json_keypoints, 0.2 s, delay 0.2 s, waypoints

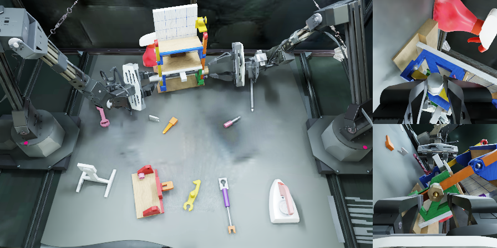R 266 -67 82, -24 97 -3, 47 14 87, 35. L 220 128 84, 76 -54 -35, 49 12 87, 19. Camera -428 0 810, 54 2 -84, 2 -100 -1
{"right": {"points": [294.2, -184.0, 85.3, 252.8, -71.3, 58.3, 278.9, -63.7, 105.9]}, "left": {"points": [128.8, 193.6, 126.0, 229.9, 130.9, 100.8, 210.7, 126.1, 66.7]}}

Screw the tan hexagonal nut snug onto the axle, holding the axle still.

{"right": {"points": [292.1, -182.4, 88.1, 264.6, -66.2, 58.0, 265.4, -64.8, 112.8]}, "left": {"points": [128.6, 193.9, 125.0, 225.0, 129.4, 92.5, 215.4, 126.9, 75.2]}}
